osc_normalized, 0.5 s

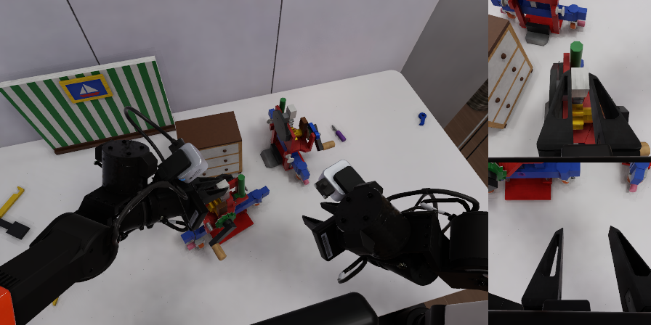R 224 -144 169, 66 23 -71, 30 -95 -3, 38. L 315 0 169, 27 -83 -49, -95 -31 0, 14. Camera 58 25 663, 51 -13 -85, -26 -97 0

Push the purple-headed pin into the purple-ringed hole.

[0.186, -0.224, -0.153, -0.019, 0.073, -0.089, 0.19, 0.000, 0.000, 0.000, -0.004, 0.000, -0.002, 1.00]
